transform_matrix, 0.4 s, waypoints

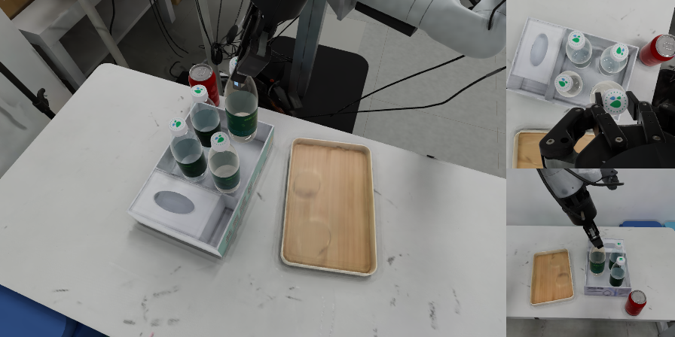R 447 -119 282, 24 -29 -92, -77 -64 0, 32. Camera 685 126 595, -34 -31 -89, -68 74 0
matrix: 0.587 -0.772 0.245 0.447 -0.715 -0.635 -0.292 -0.119 0.381 -0.004 -0.925 0.282; gripper: 0.032

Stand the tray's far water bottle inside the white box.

matrix: 0.582 -0.777 0.240 0.450 -0.721 -0.630 -0.289 -0.126 0.375 -0.005 -0.927 0.197; gripper: 0.021
